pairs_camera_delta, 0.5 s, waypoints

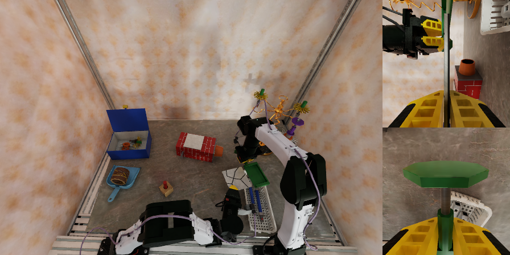R 259 161 800, 1 70 71, 97 -19 17, 14. L 179 262 707, 26 -69 67, -1 69 72, 5. Camera 823, -1 -69 -72

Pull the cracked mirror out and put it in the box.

R: grip=-14 | L: position x=-48 y=-5 z=-16 rotation rx=+0.0 ry=+0.1 rz=-0.3 grip=-5
